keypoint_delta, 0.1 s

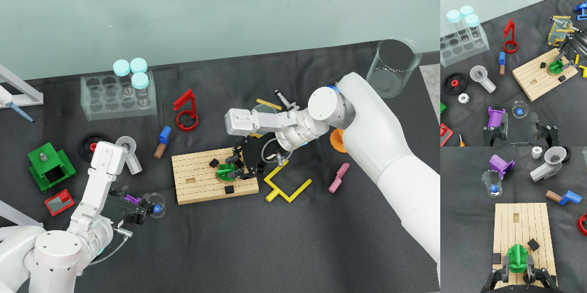R 29 1020 455, -69 72 -11, -17 0 99, 25. L -155 915 349, 27 69 67, 93 -2 -36, 34. Camera 1083, 0 90 44, 100 0 0

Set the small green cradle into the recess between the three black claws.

R500499500496500524505501475 L497498496490502505497501499
